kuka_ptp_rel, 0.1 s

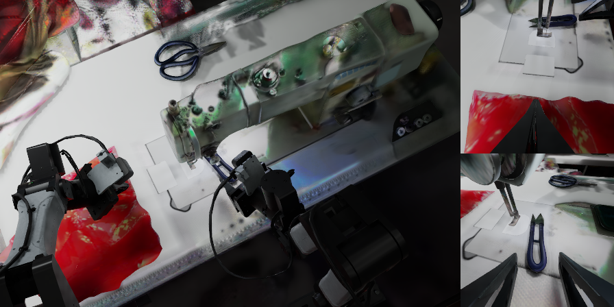R joints 6 96 11 56 -10 -5, 333 -167 38, 84 26 -49, 29 -96 0, 58. L joints -7 121 82 -39 40 69, 409 65 52, 7 -66 -75, -99 -15 3, 0. Camera 35 -14 1053, 32 -15 -93, -43 -90 0

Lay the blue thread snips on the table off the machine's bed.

R: GRIP(56.6)
L: PTP_REL {A1 -0.39, A2 0.46, A3 -0.04, A4 0.79, A5 -0.05, A6 -0.50}
